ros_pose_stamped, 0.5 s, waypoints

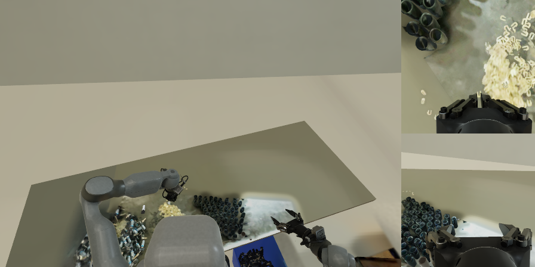R 290 -458 238, 75 31 -58, 37 -93 -1, 89. L 465 91 36, 0 0 -100, -78 63 0, 9. Camera -46 -69 1236, 67 -2 -75, -4 -100 -1
right_pose: {position: {x: 0.2899, y: -0.4578, z: 0.2385}, orientation: {x: -0.873, y: -0.166, z: -0.448, w: 0.092}}
right_gripper: {position: 0.0894}
left_pose: {position: {x: 0.4648, y: 0.0910, z: 0.0364}, orientation: {x: 0.430, y: -0.903, z: 0.000, w: 0.001}}
left_gripper: {position: 0.0090}

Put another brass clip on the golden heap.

left_pose: {position: {x: 0.4327, y: 0.0983, z: 0.0290}, orientation: {x: 0.402, y: -0.916, z: -0.001, w: 0.001}}
left_gripper: {position: 0.0043}
